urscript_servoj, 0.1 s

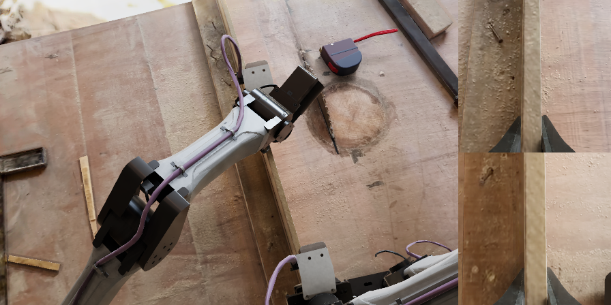R joints 105 76 36 -58 27 105, 34 -132 58, 48 0 -88, 3 -100 2, 11. L joints -55 145 125 -48 -30 -51, 392 -122 58, 60 1 -80, 3 -100 1, 11. Camera -33 20 895, 38 -8 -92, -21 -98 0
servoj([1.8398, 1.3336, 0.6347, -1.0113, 0.4740, 1.8394]) # right
rq_move(224) # right
servoj([-0.9676, 2.5257, 2.1781, -0.8325, -0.5212, -0.8950]) # left
rq_move(224) # left

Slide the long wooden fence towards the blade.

servoj([1.8470, 1.3679, 0.6163, -0.9552, 0.5007, 1.8439]) # right
rq_move(255) # right
servoj([-0.9654, 2.5183, 2.1439, -0.8138, -0.5395, -0.8933]) # left
rq_move(255) # left
